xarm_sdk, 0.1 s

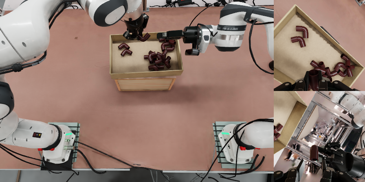R 429 -60 407, 0 100 -1, -50 1 87, 40. L 430 37 406, 13 -14 -98, 68 -71 19, 22. Camera -55 34 1047, 32 2 -95, -1 -100 -2
right.set_servo_cartesian([429.1, -59.8, 407.0, 90.4, 29.9, -180.0])
right.set_gripper_position(383)
left.set_servo_cartesian([430.0, 36.9, 406.2, 169.1, 0.2, 43.9])
left.set_gripper_position(208)

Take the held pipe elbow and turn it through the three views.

right.set_servo_cartesian([427.3, -41.5, 405.1, 89.9, 30.4, -178.7])
right.set_gripper_position(386)
left.set_servo_cartesian([430.0, 36.9, 406.3, 169.1, 0.2, 43.9])
left.set_gripper_position(0)
